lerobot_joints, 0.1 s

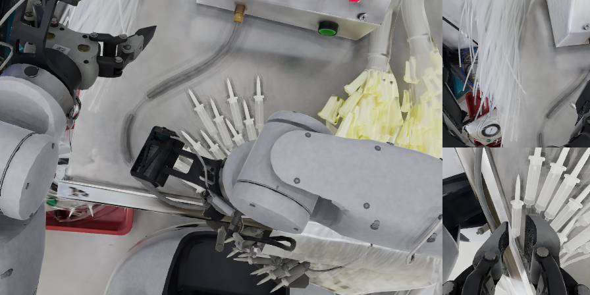R joints -21 -74 -3 -97 -15 9 69, 254 77 38, -16 29 -94, 93 -27 -24, 16. L joints 90 -84 -93 -125 78 -7 -65, 450 240 155, 77 -13 -62, -17 -99 -1, 121. Camera 288 72 754, 4 0 -100, 15 -99 0
{"right_j1.pos": -20.6, "right_j2.pos": -74.0, "right_j3.pos": -3.1, "right_j4.pos": -96.8, "right_j5.pos": -15.2, "right_j6.pos": 9.2, "right_j7.pos": 69.3, "right_grip.pos": 13, "left_j1.pos": 89.6, "left_j2.pos": -83.8, "left_j3.pos": -92.5, "left_j4.pos": -125.4, "left_j5.pos": 77.9, "left_j6.pos": -7.5, "left_j7.pos": -64.6, "left_grip.pos": 100}

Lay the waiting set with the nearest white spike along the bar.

{"right_j1.pos": -20.4, "right_j2.pos": -75.4, "right_j3.pos": -5.2, "right_j4.pos": -95.0, "right_j5.pos": -15.1, "right_j6.pos": 9.3, "right_j7.pos": 68.7, "right_grip.pos": 13, "left_j1.pos": 89.6, "left_j2.pos": -83.8, "left_j3.pos": -92.5, "left_j4.pos": -125.4, "left_j5.pos": 77.9, "left_j6.pos": -7.5, "left_j7.pos": -64.6, "left_grip.pos": 100}
